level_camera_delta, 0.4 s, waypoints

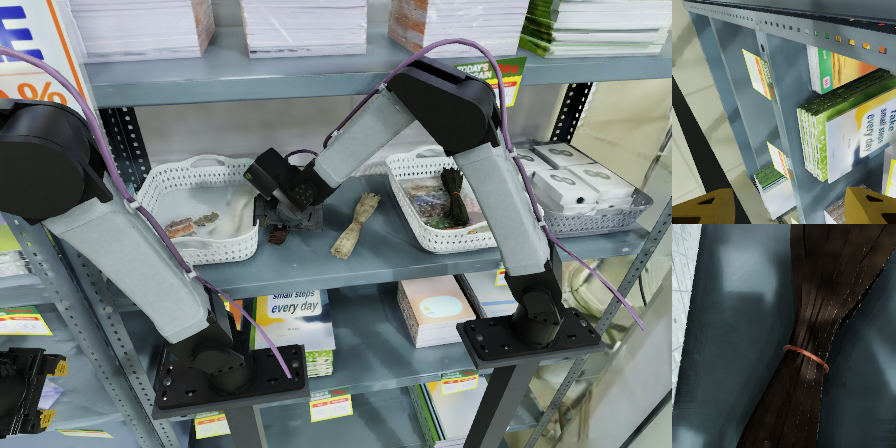R -106 486 698, -22 65 72, 98 17 13, 87. L -399 516 309, 3 86 50, 3 -50 86, 39. Camera 521, 0 59 81, 100 0 0

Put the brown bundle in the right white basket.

R512511502502506496499 L500500501500500500501
